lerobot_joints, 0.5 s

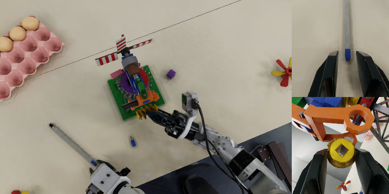R joints -20 -21 22 12 88 16 41, 300 -11 109, 60 72 35, 49 2 -87, 32. L joints 1 18 -32 -31 -35 21 76, 227 159 25, 74 44 -50, 51 -86 0, 23. Camera 141 53 829, 26 -9 -96, -33 -94 0
{"right_j1.pos": -20.1, "right_j2.pos": -20.9, "right_j3.pos": 21.7, "right_j4.pos": 11.6, "right_j5.pos": 87.7, "right_j6.pos": 15.7, "right_j7.pos": 40.6, "right_grip.pos": 40, "left_j1.pos": 0.7, "left_j2.pos": 18.3, "left_j3.pos": -31.7, "left_j4.pos": -31.2, "left_j5.pos": -35.3, "left_j6.pos": 21.0, "left_j7.pos": 76.2, "left_grip.pos": 28}

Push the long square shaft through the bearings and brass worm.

{"right_j1.pos": -20.1, "right_j2.pos": -20.9, "right_j3.pos": 21.7, "right_j4.pos": 11.4, "right_j5.pos": 87.8, "right_j6.pos": 15.6, "right_j7.pos": 40.7, "right_grip.pos": 1, "left_j1.pos": -1.3, "left_j2.pos": 18.2, "left_j3.pos": -29.3, "left_j4.pos": -26.8, "left_j5.pos": -36.3, "left_j6.pos": 19.8, "left_j7.pos": 72.9, "left_grip.pos": 26}
